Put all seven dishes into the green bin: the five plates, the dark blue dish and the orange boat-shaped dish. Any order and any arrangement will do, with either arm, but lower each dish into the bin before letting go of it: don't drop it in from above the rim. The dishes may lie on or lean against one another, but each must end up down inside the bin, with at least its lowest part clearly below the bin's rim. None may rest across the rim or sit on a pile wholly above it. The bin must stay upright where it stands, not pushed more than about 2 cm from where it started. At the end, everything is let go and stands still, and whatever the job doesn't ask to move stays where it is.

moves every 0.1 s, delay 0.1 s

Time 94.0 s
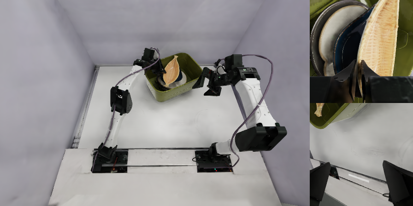C561 R563652360452577541583555493093 L520679420563558551574435482007

L503513501
L503511499
L502508498
L501503498
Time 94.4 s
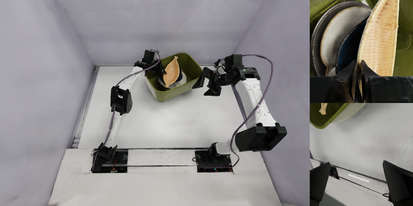C561 R563652360452577541583555492093 L520682421564557552573435481007

L501502497
L501503497
L500504496
L500503496
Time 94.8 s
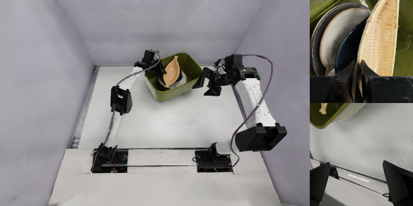C561 R563652360452578541583555492093 L520682421565556552573434480007

L500502497
L500501498
hold
hold
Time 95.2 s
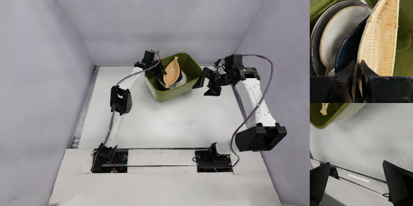C561 R563652360452578541583555492093 L521682421565556551573434480007

L500500499499500500521
L500499499499500500521
L499499500499500500519
L498500501
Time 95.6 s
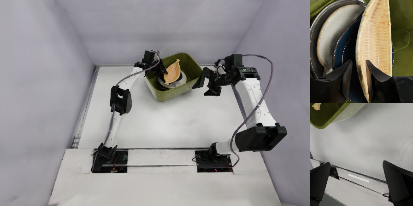C561 R563652360452578541583555492093 L521682420567556550571433479026

L494494501
L491487500
L487473491500497502500
L485463481500497503500
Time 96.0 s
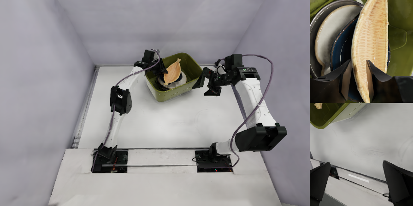C561 R563652360452578541583555492093 L521679420567555550571433479027

L478462472500497503540
L475466467500497503540
L473481466498496504540
L480500481497496504529
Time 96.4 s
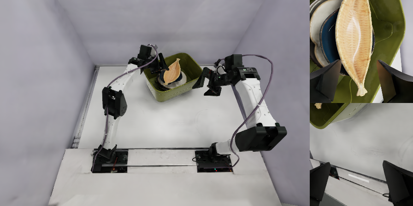C561 R563652360452578541583555492093 L515661406567554551571433477076

L479508484497496504524
L475512482497496505512
L469512473496496505500
L474503484499496504500
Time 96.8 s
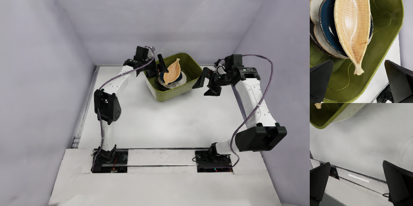C561 R563652360452578541583555492093 L510661397565558548573434480093

L473496485501496502500
L472499483500496502500
L468509474497496503500
L475509483498497503500
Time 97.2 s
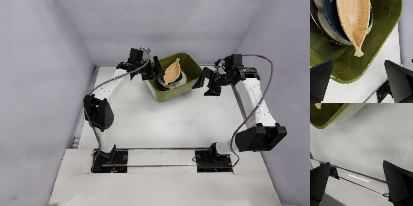C561 R563652360452578541583555492093 L504657390565557550573435480093

L476506482498498502500
L476507479498498502500
L471512470496498502500
L476511479497498502500
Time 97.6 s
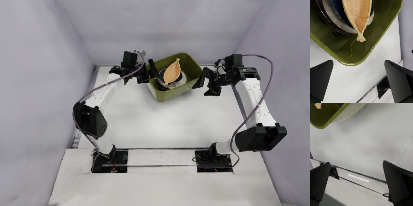C561 R563652360452578541583555492093 L497654380564557552573435480093

L477507478497498501500
L477510476496498501500
L472516468494498502500
L477515477495498502500
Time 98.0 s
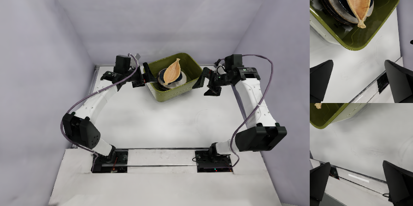C561 R563652360452578541583555492093 L491651371564555553573435479093

L478512475495498502500
L479515475494499502500
L477520472493498502500
L477519474493498502500
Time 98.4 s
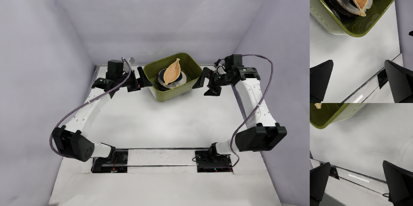C561 R563652360452578541583555492093 L487649363565553555572434478093

L481518479493498502500
L485519484493499502500
L487522488492499503500
L489523490491499503500
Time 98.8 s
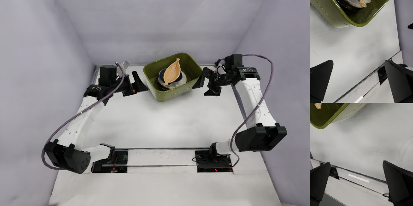C561 R563652360452578541583555492093 L482647356565552556572434478093

L489522492492498503500
L490521493492498502500
L490521493492498502500
L490520494492498502500
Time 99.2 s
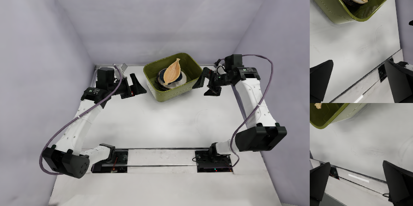C561 R563652360452578541583555492093 L480647353565552556572434478093

L491520495492499502500
L493521498492499502500
L495522500492499502500
L496522501492499502500
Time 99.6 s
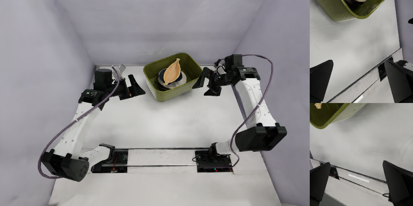C561 R563652360452578541583555492093 L480647352565552556572434478093

L496522502492498502500
L496521502492498502500
L496520503492498502500
L496518503493498502500
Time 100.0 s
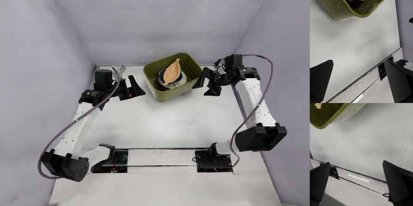C561 R563652360452578541583555492093 L479649351565553555572434479093

L497515504494499502500
L498511503496499502500
L499506502
hold
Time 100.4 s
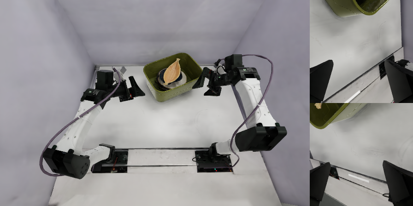C561 R563652360452578542583555492093 L479652352563557552573434483093

hold
hold
hold
hold
hold
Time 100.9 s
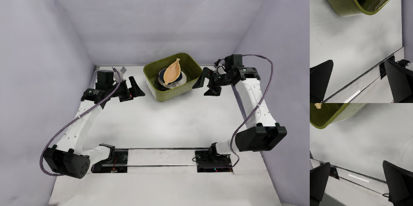C561 R563652360452578542583555492093 L478652352563557553574434484093

hold
hold
hold
hold
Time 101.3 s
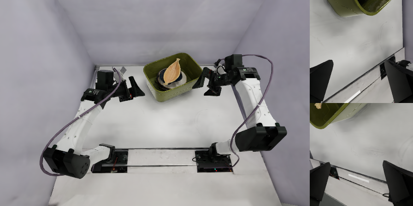C561 R563652360452578542583555492093 L478653352562557553574435484093

hold
hold
hold
hold
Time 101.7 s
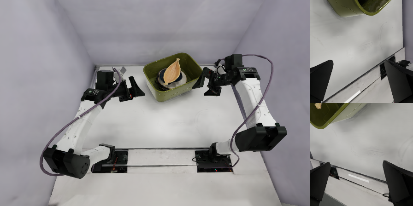C561 R563652360452578542583555492093 L478653352562557553574435484093

done
